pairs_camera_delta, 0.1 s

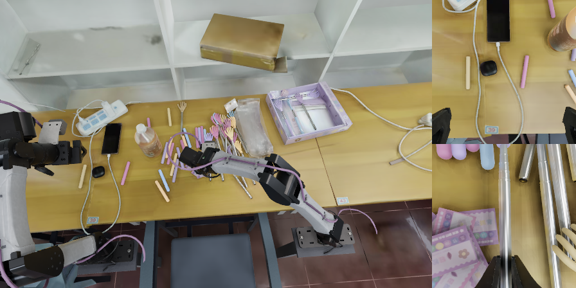R -27 87 1017, 4 3 100, 100 -6 -4, 8. L -464 27 746, -1 1 100, 100 -6 1, 90. Camera 974, -2 -47 -88

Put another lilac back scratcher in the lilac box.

R: position x=+3 y=-36 z=-63 rotation rx=+2.4 ry=-3.4 rz=+1.6 grip=-8 | L: position x=+0 y=+0 z=+0
